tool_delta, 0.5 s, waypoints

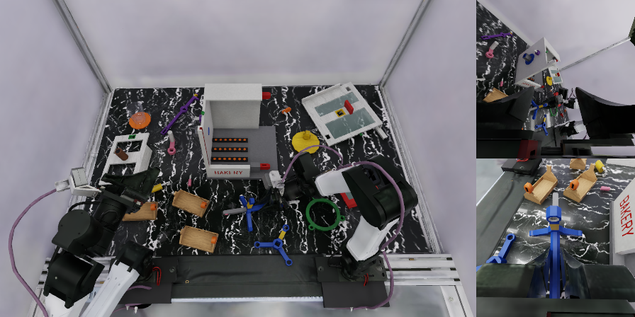R 59 922 375, -92 33 -23, -23 1 97, 18. L -226 637 335, 27 0 96, 52 -84 -15, 86. Camera 959, -1 86 52, 100 1 0

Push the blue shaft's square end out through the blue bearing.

R585549463468497443482 L500500500
